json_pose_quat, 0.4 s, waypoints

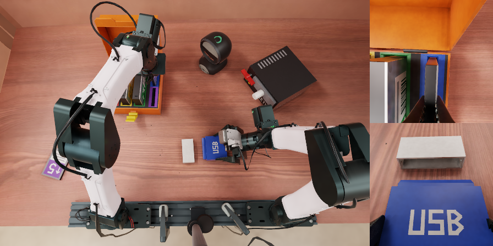R 216 -76 25, -3 84 -54, 100 3 -2, 82. L 475 145 116, 35 0 -94, -4 -100 -2, 9. Camera 58 28 787, 31 1 -95, -1 -100 -2
{"right": {"position": [0.216, -0.076, 0.025], "rotation": [0.350, -0.615, -0.626, -0.328], "gripper": 0.082}, "left": {"position": [0.475, 0.145, 0.116], "rotation": [0.005, -0.984, 0.023, -0.176], "gripper": 0.009}}

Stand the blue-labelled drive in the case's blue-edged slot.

{"right": {"position": [0.216, -0.076, 0.024], "rotation": [0.350, -0.616, -0.625, -0.328], "gripper": 0.041}, "left": {"position": [0.477, 0.146, 0.100], "rotation": [-0.004, -0.985, 0.021, -0.172], "gripper": 0.000}}
